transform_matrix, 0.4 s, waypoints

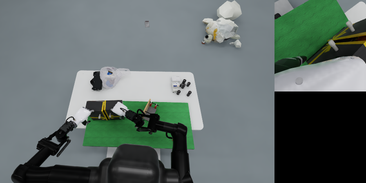R 398 137 236, -17 42 -89, 57 78 26, 58, tips -57 103 188, -61 181 203, -63 120 151, -83 124 141, -103 129 132. L 371 317 236, 11 -43 -90, 88 -37 28, 59, tips 35 102 188, 37 193 197, 43 126 147, 64 131 139, 85 135 132. Camera 34 -18 1286, 47 1 -88, 4 -100 1
right matrix: -0.803 0.571 -0.170 0.398 0.465 0.779 0.421 0.137 0.373 0.259 -0.891 0.236; gripper: 0.058; thumb: -0.057 0.103 0.188; index: -0.061 0.181 0.203; middle: -0.063 0.120 0.151; ring: -0.083 0.124 0.141; little: -0.103 0.129 0.132
left matrix: 0.455 0.884 0.106 0.371 0.823 -0.373 -0.428 0.317 -0.339 0.282 -0.897 0.236; gripper: 0.059; thumb: 0.035 0.102 0.188; index: 0.037 0.193 0.197; middle: 0.043 0.126 0.147; ring: 0.064 0.131 0.139; little: 0.085 0.135 0.132

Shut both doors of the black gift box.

right matrix: -0.808 0.566 -0.162 0.400 0.461 0.780 0.423 0.138 0.366 0.268 -0.891 0.238; gripper: 0.065; thumb: -0.057 0.104 0.188
left matrix: 0.462 0.881 0.102 0.378 0.819 -0.380 -0.430 0.309 -0.340 0.282 -0.897 0.237; gripper: 0.064; thumb: 0.035 0.103 0.188; middle: 0.043 0.126 0.146
